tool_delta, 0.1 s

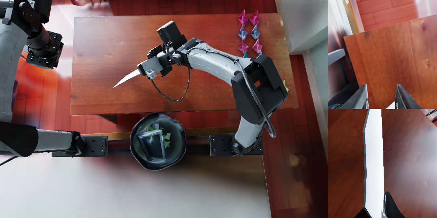R -47 727 302, -69 72 -1, -48 -45 75, 8. L -328 583 262, -21 98 3, 17 0 98, 29. Camera 867, 3 98 18, 100 -3 0

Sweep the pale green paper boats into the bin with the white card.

R499496502490486489492 L500500500500500500501
